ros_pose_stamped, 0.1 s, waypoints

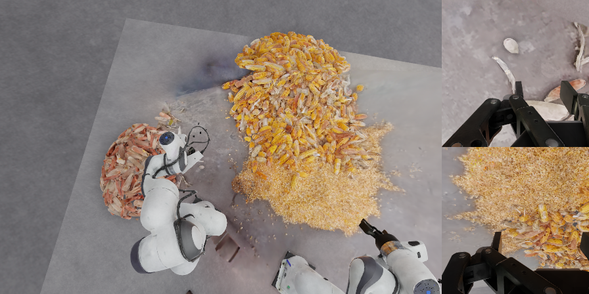R 348 -352 383, 45 0 -89, -1 100 0, 88. L 210 520 125, -5 -20 -98, -95 30 -1, 47. Camera 136 268 1374, 19 11 -98, 50 -87 0
right_pose: {position: {x: 0.3479, y: -0.3523, z: 0.3831}, orientation: {x: -0.003, y: 0.973, z: 0.001, w: 0.230}}
right_gripper: {position: 0.0879}
left_pose: {position: {x: 0.2102, y: 0.5196, z: 0.1245}, orientation: {x: 0.589, y: -0.802, z: 0.064, w: 0.079}}
left_gripper: {position: 0.0473}

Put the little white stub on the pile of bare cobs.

right_gripper: {position: 0.0880}
left_pose: {position: {x: 0.2329, y: 0.4658, z: 0.0830}, orientation: {x: 0.596, y: -0.797, z: 0.056, w: 0.077}}
left_gripper: {position: 0.0471}
